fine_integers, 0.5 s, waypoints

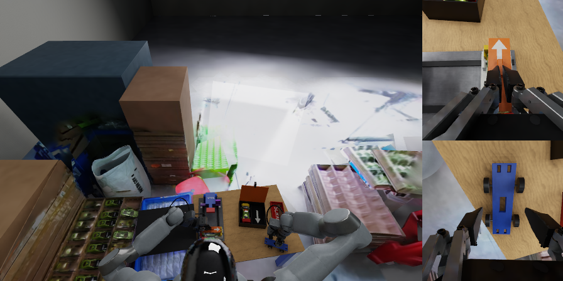R 332 -414 134, -1 -1 -100, 95 -31 -1, 61. L 393 5 160, 1 -71 -71, -100 -2 0, 8. Camera -68 -8 1436, 71 1 -71, 1 -100 0
33199,-41379,13357,25455,18397,-181,6124,39335,535,15997,17757,-17450,7369,755

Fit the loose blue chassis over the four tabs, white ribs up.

33259,-41567,8853,25448,18379,-61,6212,39509,1070,14847,17902,-17207,7677,0
